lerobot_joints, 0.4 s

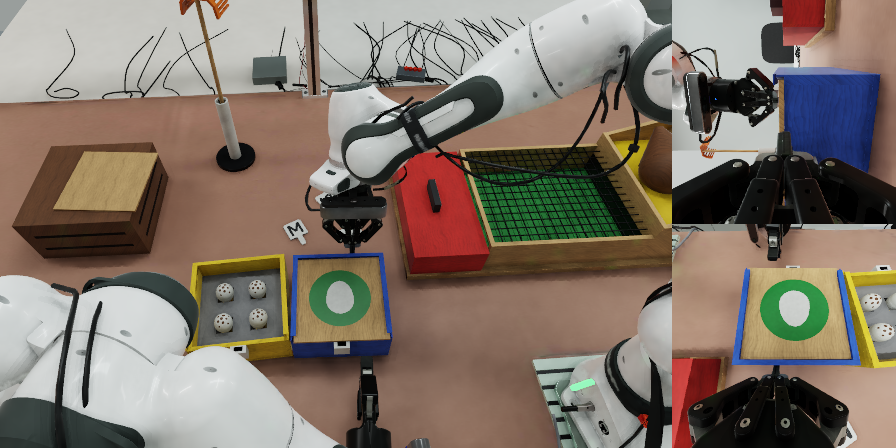R joints 10 36 43 -110 -8 124 -123, 316 -59 84, -38 1 -93, 4 100 0, 0. L joints -92 57 -22 -97 90 70 -64, 70 -63 88, 100 -9 0, 0 1 -100, 0. Camera -195 7 869, 60 -4 -80, -7 -100 0
{"right_j1.pos": 9.8, "right_j2.pos": 36.3, "right_j3.pos": 42.8, "right_j4.pos": -110.1, "right_j5.pos": -7.8, "right_j6.pos": 124.0, "right_j7.pos": -123.2, "right_grip.pos": 0, "left_j1.pos": -91.9, "left_j2.pos": 57.5, "left_j3.pos": -22.0, "left_j4.pos": -96.7, "left_j5.pos": 89.7, "left_j6.pos": 69.5, "left_j7.pos": -63.5, "left_grip.pos": 0}

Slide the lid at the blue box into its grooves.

{"right_j1.pos": 9.8, "right_j2.pos": 36.3, "right_j3.pos": 42.7, "right_j4.pos": -110.1, "right_j5.pos": -7.8, "right_j6.pos": 124.0, "right_j7.pos": -123.2, "right_grip.pos": 0, "left_j1.pos": -92.8, "left_j2.pos": 58.6, "left_j3.pos": -22.2, "left_j4.pos": -94.2, "left_j5.pos": 87.5, "left_j6.pos": 67.7, "left_j7.pos": -63.4, "left_grip.pos": 0}
